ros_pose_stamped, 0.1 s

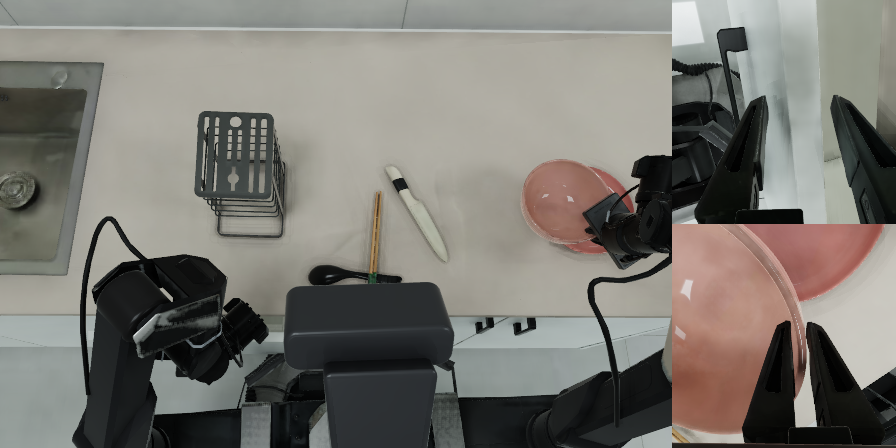R 287 -404 103, 29 -3 -96, -82 -52 -23, 6. L 163 266 -33, 32 32 -89, 95 -14 29, 37. Camera 28 32 939, 33 -2 -94, -3 -100 1
right_pose: {position: {x: 0.2872, y: -0.4035, z: 0.1029}, orientation: {x: -0.863, y: 0.484, z: -0.136, w: 0.058}}
right_gripper: {position: 0.0061}
left_pose: {position: {x: 0.1632, y: 0.2659, z: -0.0331}, orientation: {x: -0.717, y: -0.657, z: -0.233, w: 0.012}}
left_gripper: {position: 0.0367}

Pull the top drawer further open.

right_pose: {position: {x: 0.2894, y: -0.4356, z: 0.0992}, orientation: {x: -0.830, y: 0.538, z: -0.139, w: 0.055}}
right_gripper: {position: 0.0000}
left_pose: {position: {x: 0.1520, y: 0.2691, z: -0.0358}, orientation: {x: -0.717, y: -0.662, z: -0.216, w: 0.032}}
left_gripper: {position: 0.0365}
